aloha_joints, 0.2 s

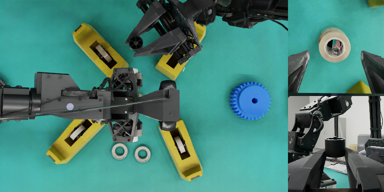R joints -33 30 18 -59 -93 39, 103 28 232, -54 75 38, 81 59 -1, 22. L joints -1 12 16 0 47 -1, -6 35 82, 0 -24 -97, -100 -1 0, 65. Camera -1 13 722, 2 0 -100, 1 -100 0
[-0.021, 0.210, 0.282, -0.002, 0.829, -0.022, 0.99, -0.576, 0.525, 0.309, -1.036, -1.625, 0.688, 0.34]

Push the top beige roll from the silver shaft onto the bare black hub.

[-0.020, 0.217, 0.282, -0.013, 0.824, -0.016, 0.99, -0.574, 0.520, 0.310, -1.037, -1.623, 0.683, 0.00]
